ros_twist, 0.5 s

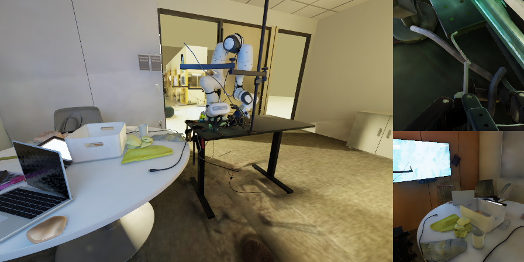R -80 143 121, 69 -15 -71, -27 -96 -6, 29. Camera 519 1218 445, -28 -91 -30, -96 29 0

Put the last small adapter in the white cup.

twist: {linear: {x: -0.033, y: 0.030, z: 0.127}, angular: {x: 1.01, y: -0.21, z: -0.14}}
gripper: {position: 0.000}
